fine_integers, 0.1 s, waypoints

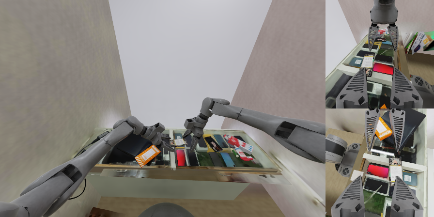R 516 -152 92, -6 31 -95, 98 18 0, 119. L 510 -33 95, 14 -73 -67, -98 -18 0, 98. Base. Camera 47 26 662, 87 0 -50, 0 -100 0
51584,-15154,9180,-18408,-22160,-2916,11892,50986,-3288,9531,19011,-15875,8497,9815,0,0,0

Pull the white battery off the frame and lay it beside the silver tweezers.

51601,-15179,9171,-18468,-22167,-2920,11877,50980,-3262,9571,19042,-15805,8466,9984,1455,-320,0
